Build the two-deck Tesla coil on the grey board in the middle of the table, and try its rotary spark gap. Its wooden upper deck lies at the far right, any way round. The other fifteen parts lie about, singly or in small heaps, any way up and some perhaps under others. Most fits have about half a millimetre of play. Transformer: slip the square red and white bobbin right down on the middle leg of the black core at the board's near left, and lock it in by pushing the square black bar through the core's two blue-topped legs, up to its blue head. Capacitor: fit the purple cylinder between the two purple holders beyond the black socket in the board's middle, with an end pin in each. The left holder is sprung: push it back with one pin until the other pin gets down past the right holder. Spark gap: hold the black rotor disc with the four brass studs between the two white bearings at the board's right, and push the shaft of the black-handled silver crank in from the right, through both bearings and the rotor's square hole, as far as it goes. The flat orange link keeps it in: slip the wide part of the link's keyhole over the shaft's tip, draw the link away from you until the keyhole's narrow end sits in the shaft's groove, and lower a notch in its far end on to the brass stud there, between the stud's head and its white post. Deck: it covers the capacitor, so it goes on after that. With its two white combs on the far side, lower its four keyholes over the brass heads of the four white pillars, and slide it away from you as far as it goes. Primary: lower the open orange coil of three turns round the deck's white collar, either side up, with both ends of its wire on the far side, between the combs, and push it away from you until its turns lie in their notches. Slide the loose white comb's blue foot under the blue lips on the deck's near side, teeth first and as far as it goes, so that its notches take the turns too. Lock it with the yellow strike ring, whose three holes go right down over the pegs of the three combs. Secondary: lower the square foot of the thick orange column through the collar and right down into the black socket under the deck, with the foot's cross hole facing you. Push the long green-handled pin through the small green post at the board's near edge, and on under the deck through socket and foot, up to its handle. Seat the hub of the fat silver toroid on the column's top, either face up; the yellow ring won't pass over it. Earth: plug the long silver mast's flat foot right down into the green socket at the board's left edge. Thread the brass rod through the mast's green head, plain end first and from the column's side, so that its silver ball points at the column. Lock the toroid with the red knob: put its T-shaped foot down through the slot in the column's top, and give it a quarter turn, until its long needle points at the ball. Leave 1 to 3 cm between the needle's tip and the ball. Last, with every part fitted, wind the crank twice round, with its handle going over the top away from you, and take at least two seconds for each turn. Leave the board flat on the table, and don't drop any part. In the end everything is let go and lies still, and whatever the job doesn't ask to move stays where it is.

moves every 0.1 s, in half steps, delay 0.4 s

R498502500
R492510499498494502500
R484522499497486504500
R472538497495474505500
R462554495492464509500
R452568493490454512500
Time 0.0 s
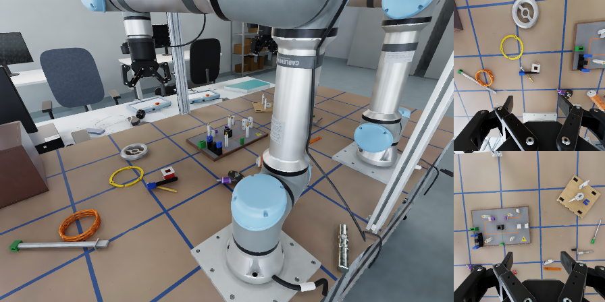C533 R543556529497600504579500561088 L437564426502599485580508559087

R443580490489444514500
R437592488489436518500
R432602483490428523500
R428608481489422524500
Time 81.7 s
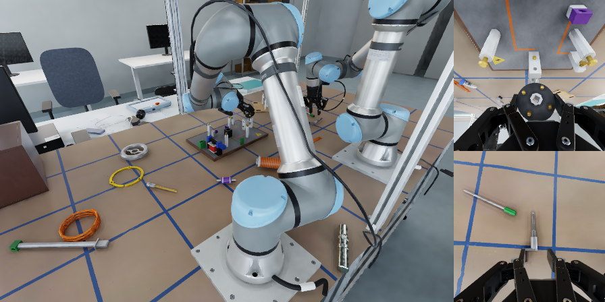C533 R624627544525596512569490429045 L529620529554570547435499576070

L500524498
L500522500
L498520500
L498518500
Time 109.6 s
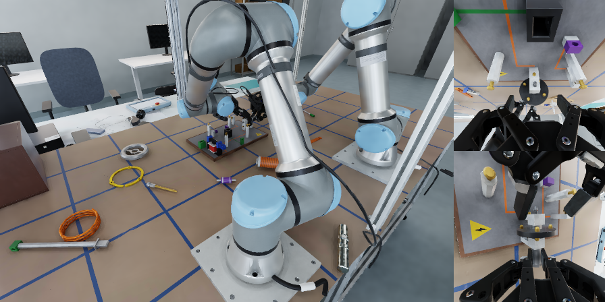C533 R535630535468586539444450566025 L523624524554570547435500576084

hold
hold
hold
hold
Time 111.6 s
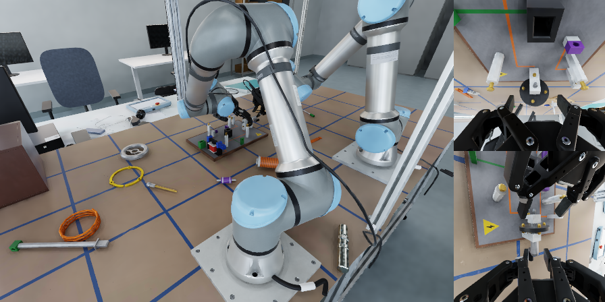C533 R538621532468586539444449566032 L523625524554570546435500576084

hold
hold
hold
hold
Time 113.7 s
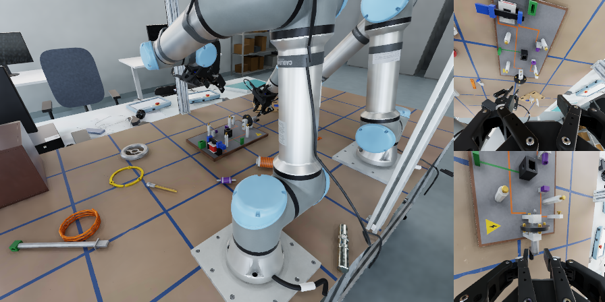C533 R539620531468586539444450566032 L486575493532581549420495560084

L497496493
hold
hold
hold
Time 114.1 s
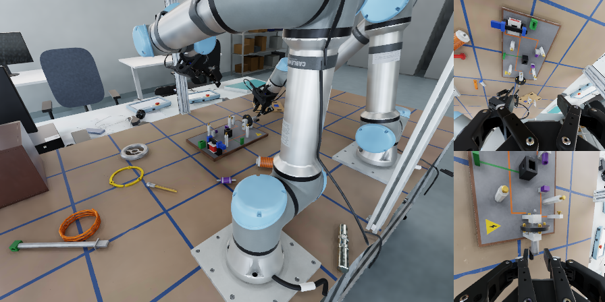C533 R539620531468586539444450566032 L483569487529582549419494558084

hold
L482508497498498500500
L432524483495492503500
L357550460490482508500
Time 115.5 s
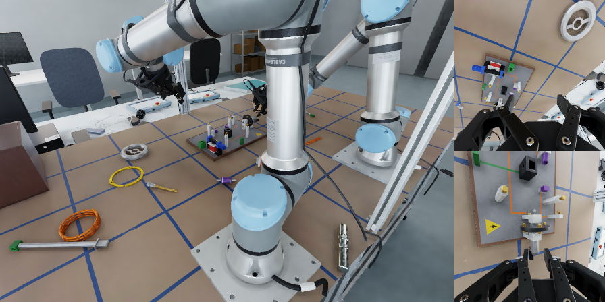C533 R539620531468586539444450566032 L437585467511590542410492542084

L295600245471468505500
L348578297477476502500
L332596229471470501500
L378574289478476498500
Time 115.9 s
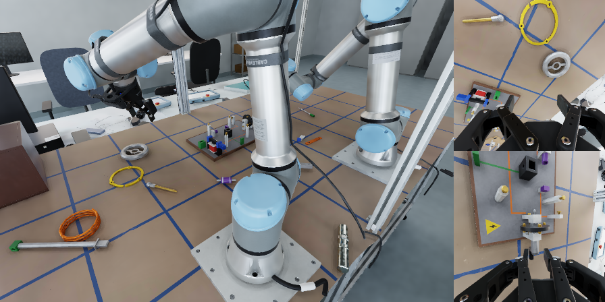C533 R539620531468586539444450566032 L411596445503594534406491532084

L372586233474472497500
L409566294480478496500
L409576252476476496500
L439556312483482495500
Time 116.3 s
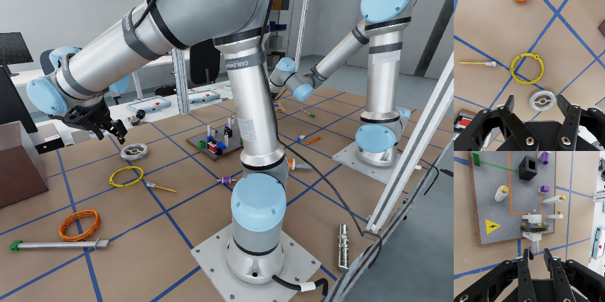C533 R539620531468586539444450566032 L390606417499597523403493522084

L443562286481480494500
L457558293483482493500
L466550319485484493500
L479538370491488496500
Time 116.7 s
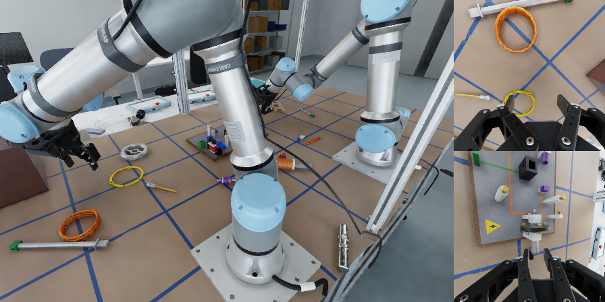C533 R539620531468586539444450566032 L378614389498599514401496513084

L488524419494492497500
L495514458
L498508479
L499506492
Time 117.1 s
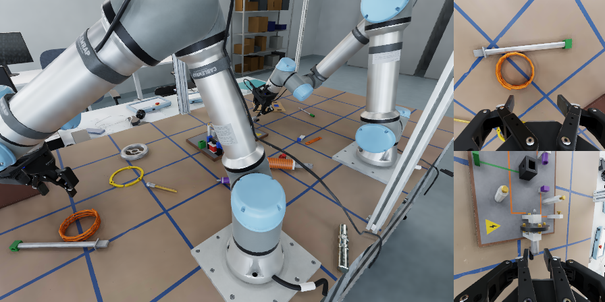C533 R539620531468586539444450566032 L373621366500600507400500506084

L499504496
L500504500
hold
hold
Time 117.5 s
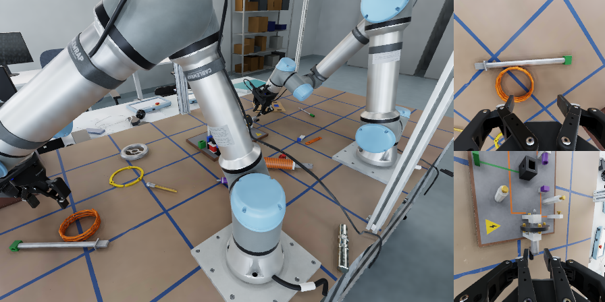C533 R539620531468586539444450566032 L373622361500600506400500504084

hold
hold
R509500498
R534500490495502495500
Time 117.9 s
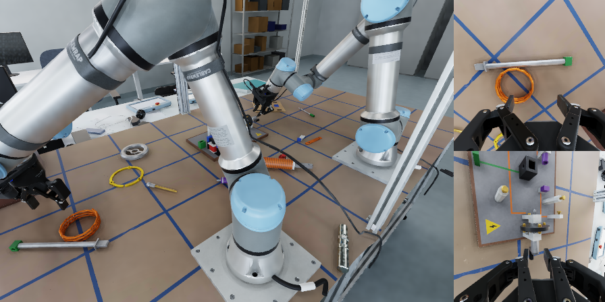C533 R539620531468586539444450566032 L373622361500600506400500503084

R573498477488504488500
R617500458481506480500
R660502436474506475500
R695508410467508470500
R719516383461510468500
R729524361457510468500
R675522386468508476500
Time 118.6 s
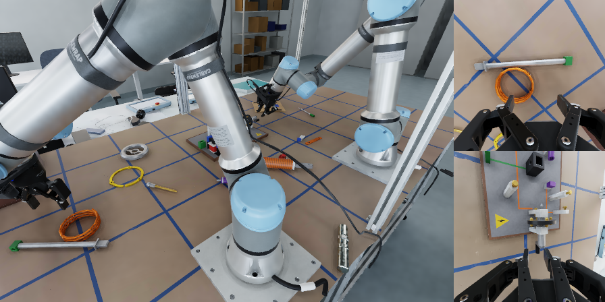C533 R549620528473590535443456569032 L373622361500600506400500504084

R667528374465508477500
R656532370467508478500
R648536367467510480500
R631536373469508482500
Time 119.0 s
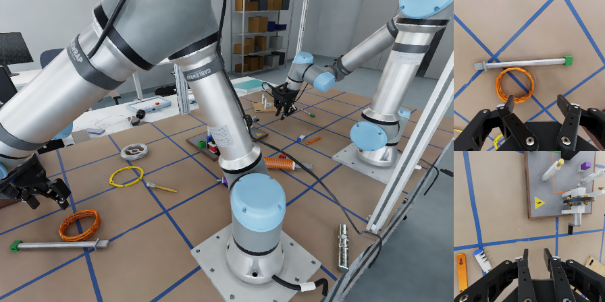C533 R574622514487597521441476577032 L373622361500600506400500504084

R600530398474508487500
R566522431483504491500
R536514458489502496500
R518508477
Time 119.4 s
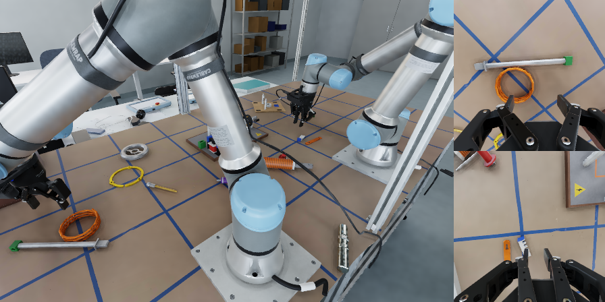C533 R593625499496600508442491581032 L373622361501600506400500504084

R508504489
R505502495
hold
hold
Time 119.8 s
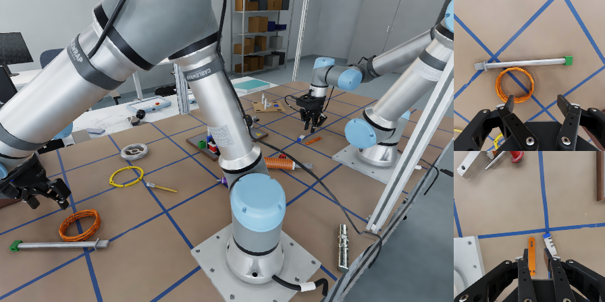C533 R600628491500600501444499583032 L373622361500600506400500504084

hold
hold
hold
hold
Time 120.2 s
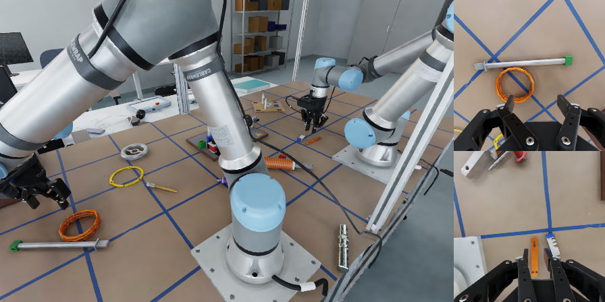C533 R601628491500600500443500582032 L373622361500600506400500504084

R498512502
R500524502
R500532502
R500538502
R500538500
R500538500
R500534500
R500532500
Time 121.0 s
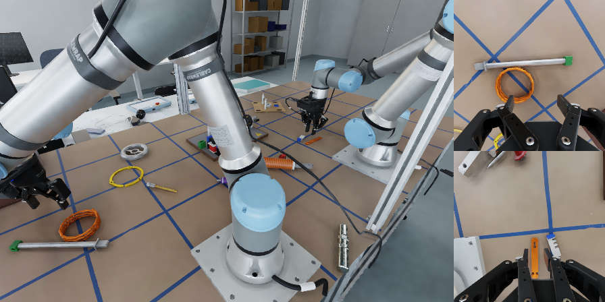C533 R601631491500600500443500582032 L373622361500600506400500504084

R500528500
R500526500
R500520500
R500518500
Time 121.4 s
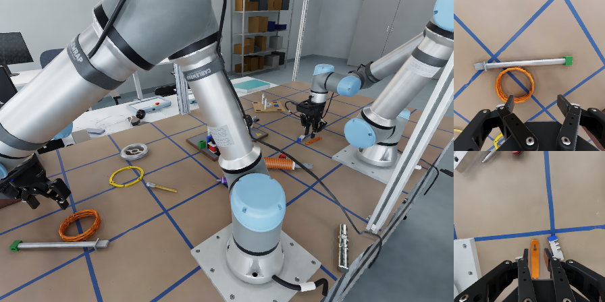C533 R601635491500600500443500582032 L373622361500600506400500504084

R500516500
R500516500
R500516500
R500514502
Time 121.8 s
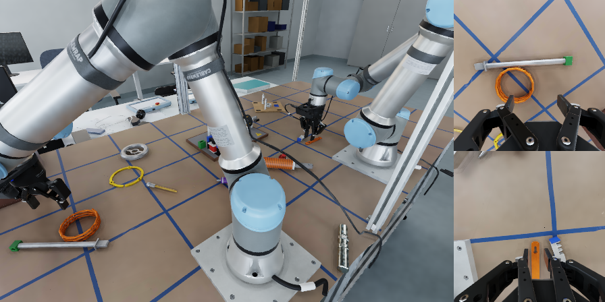C533 R601638491500600500443500582032 L373622361500600506400500504084

R500514502
R500512502
R500512500
R500510500
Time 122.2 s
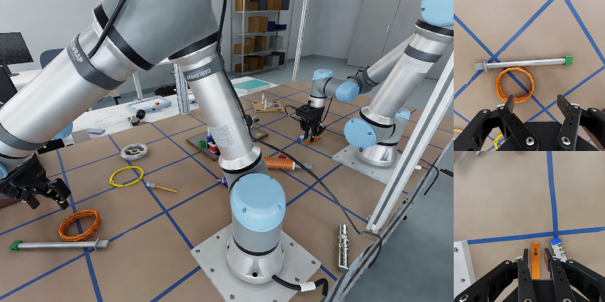C533 R601640491500600500443500582032 L373622361500600506400500504084

R500510500
R500508500
R500508500
R500508500
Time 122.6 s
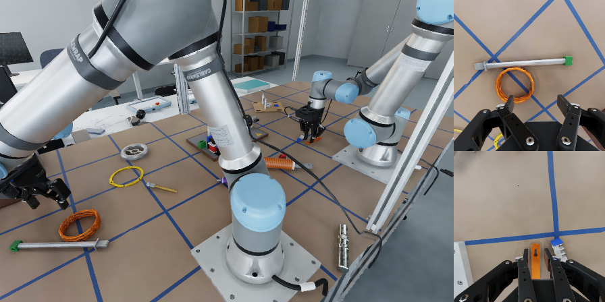C533 R601642491500600500443500582032 L373622361500600506400500504084

R500508500
R500508500
R500508500
R500508500
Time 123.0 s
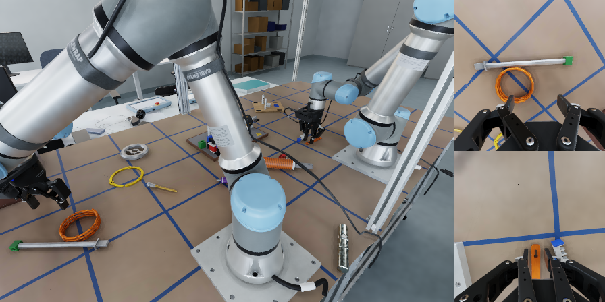C533 R601643491500600500443500582032 L373622361500600506400500504084

R500508500
R500508500
R500506500
hold
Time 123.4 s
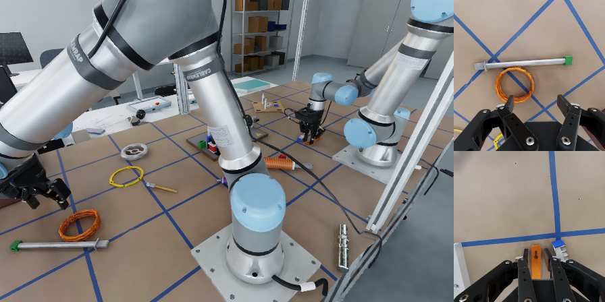C533 R601643491500600500443500582032 L373622361500600506400500504084

hold
hold
hold
hold
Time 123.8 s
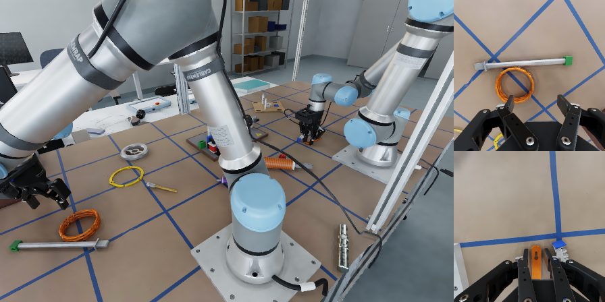C533 R601644491500600500443500582032 L373622361500600506400500504084

R500500500502500498468
R500498500500500498468
R500498500500500498468
hold
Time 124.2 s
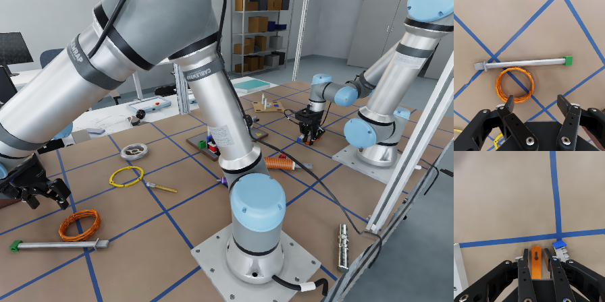C533 R601644491499600500443500582032 L373622361500600506400500504084

R500500500500500500482
R500500500500500500483
R500502500500500500483
R500500500500500500483
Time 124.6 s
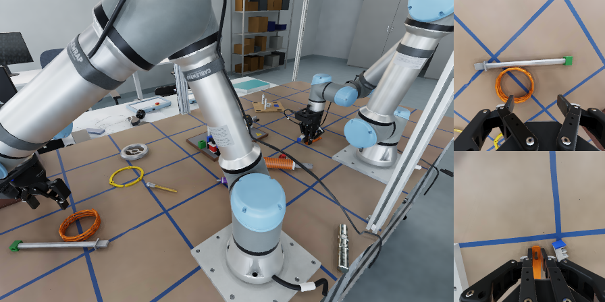C533 R601644491500600500443500582017 L373622361500600506400500504084

hold
hold
hold
hold
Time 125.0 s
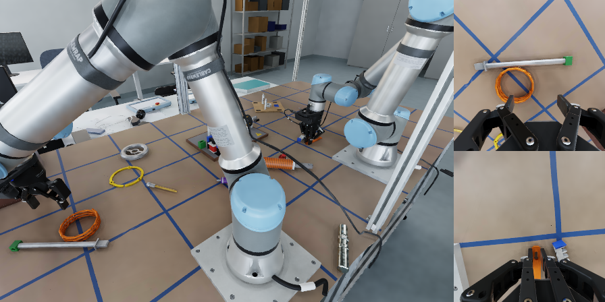C533 R601644491500600500443500582017 L373622361500600506400500504084

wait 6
R500488502
R500476502
R500474502
R500466502
R500462502
R500456502
R500460502
R500470502
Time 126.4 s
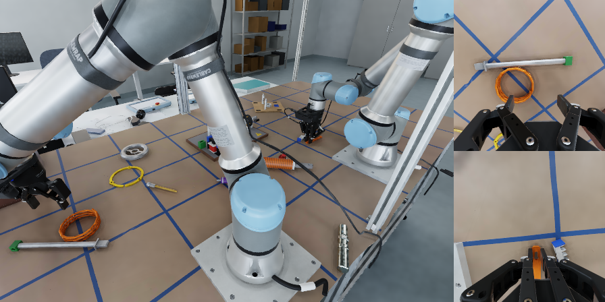C533 R601642491500600500443500582017 L373622361500600506400500504084

R500480500
R500490500
R500494500
hold
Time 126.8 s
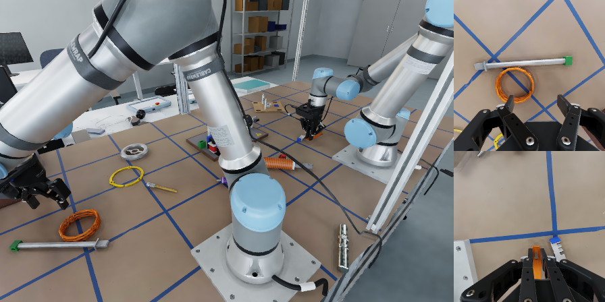C533 R601637491500600500443500582017 L373622361500600506400500504084

hold
hold
hold
hold
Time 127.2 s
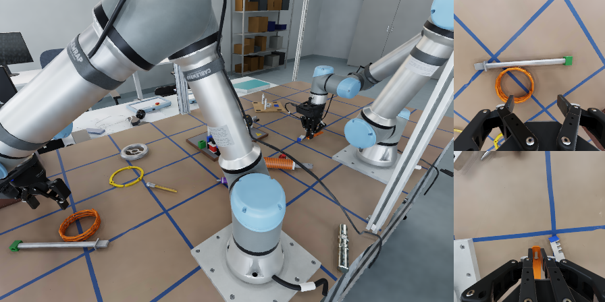C533 R601636491500600500443500582017 L373622361500600506400500504084

R479492504503494507490
R419468508508472522490
R335428502516440544490
R245378482526406568490
R276390477524416559490
R231346439531396575490
R299380443524420555490
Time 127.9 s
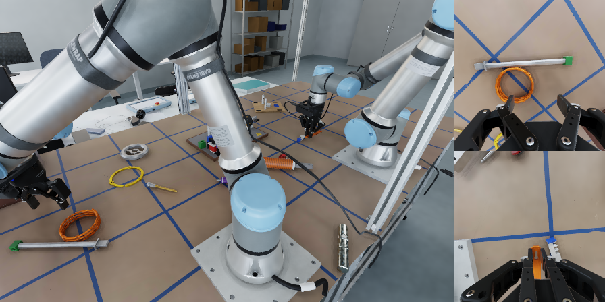C533 R596633492495600502439495579017 L373622361500600506400500504084

R268340399530402569490
R329374414523426551490
R313342376527412562490
R364380400522434547490
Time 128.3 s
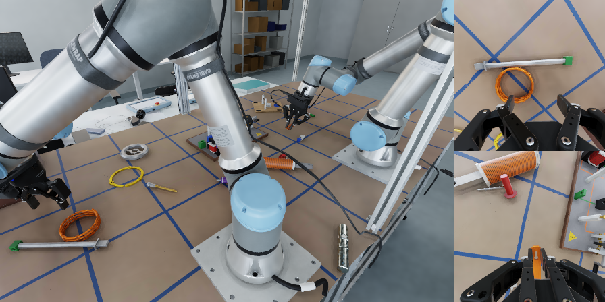C533 R566618488465594505419467548017 L373622361500600506400500504084

R366366378523428551490
R394386389520438544490
R424414415514454533490
R452444442510470522490
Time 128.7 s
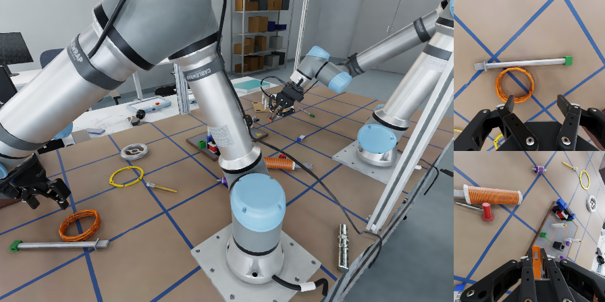C533 R543601477443582499419444514017 L373622361500600506400500504084

R476470467506484511490
R487486483503492505490
R494494491
R497498495
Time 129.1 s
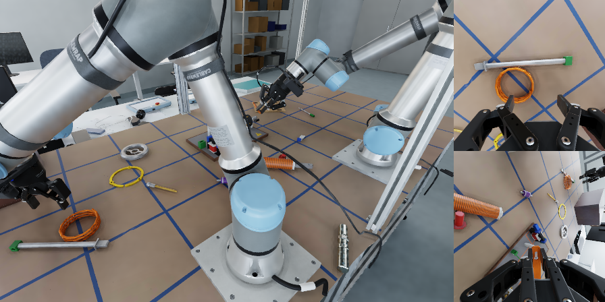C533 R531589465431572490428431492017 L373622361500600506400500504084

hold
hold
hold
hold
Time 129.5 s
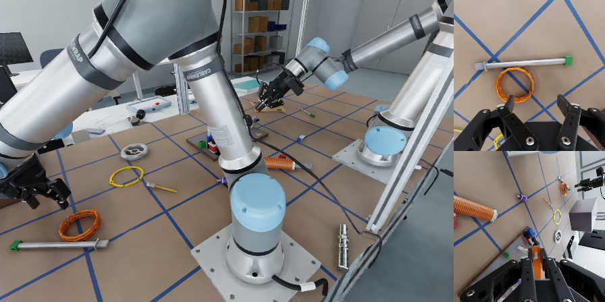C533 R530587463430571489430429488017 L373622361500600506400500504084

hold
L503496517
L516484566507500495500
L541464642512500490500
L578438728520498481500
L573444702517498485500
L617422761521496475500
L596438698516498481500
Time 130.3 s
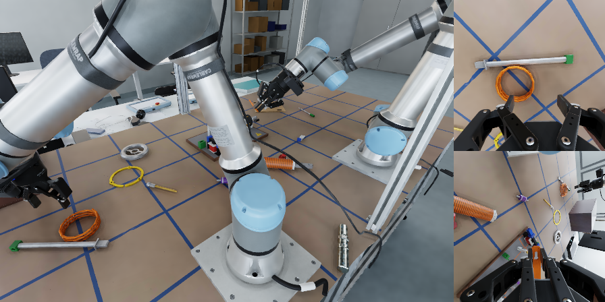C533 R530587463430571489430429488017 L374622365502600508400501504084

L653414756520496471500
L625430698514496478500
L694400753514496466500
L656420693511496474500
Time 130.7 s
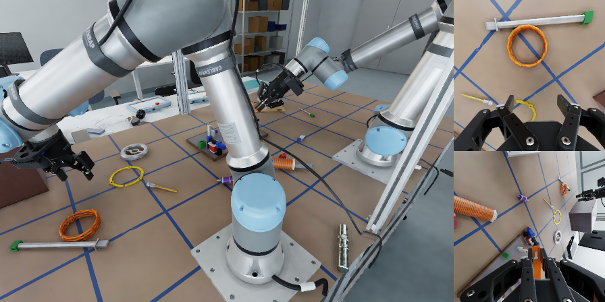C533 R530587463430571489430429488017 L384614393510598516400509503084

L733388740510496459500
L689412681506496469500
L645432632504498476500
L713404657500496465500
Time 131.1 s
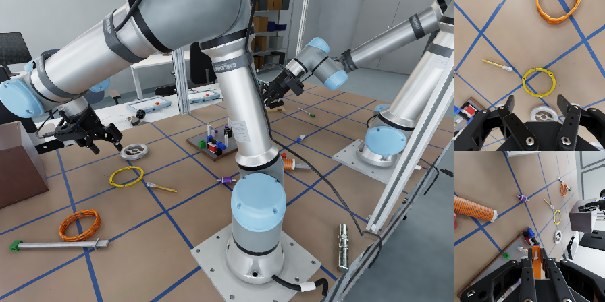C533 R530587463430571489430429488017 L402605421521595522402521502084

L669424618499498473500
L765384654495496458500
L713408616496498467500
L788376626489496457500
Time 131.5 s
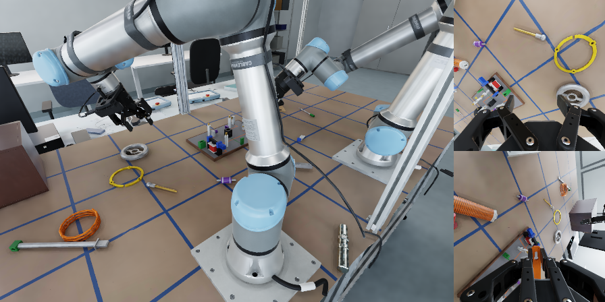C533 R530587463430571489430429488017 L424595442532591525406533502084

L724404590490498468500
L781380588485498461500
L715408560487498469500
L755390551482498464500
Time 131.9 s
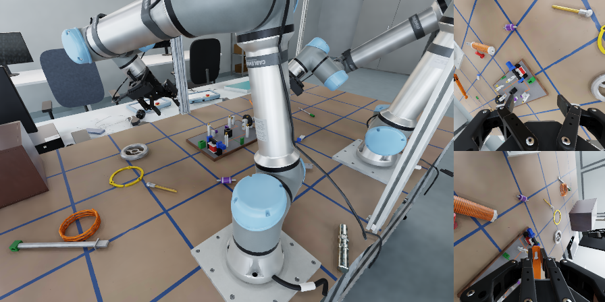C533 R530587463430571489430429488017 L451583458546586524412547500084

L691416533485500473500
L713406525481500472500
L705410513480500474500
L678422506484500479500
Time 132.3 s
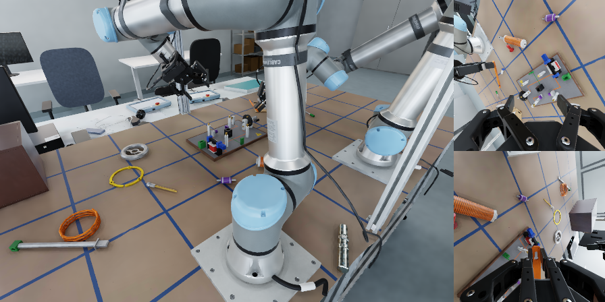C533 R530587463430571489430429488017 L481570468558579520420560496084

L628442501487500483500
L580464498492500490500
L543480500495500495500
L520488500
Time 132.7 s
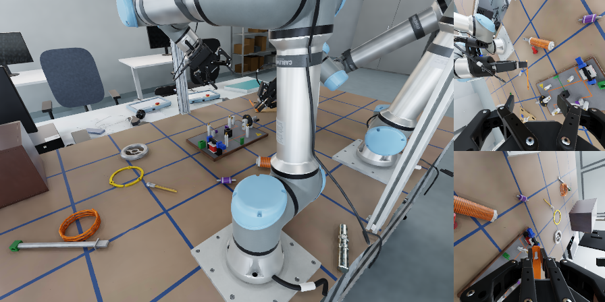C533 R530587463430571489430429488017 L506560471567573514427568491084

L510494500
L506496501
L502496500
hold
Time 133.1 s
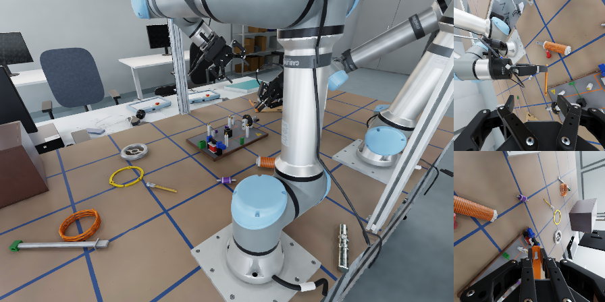C533 R530587463430571489430429488017 L515556471570571511430571488084

hold
hold
hold
L498514500
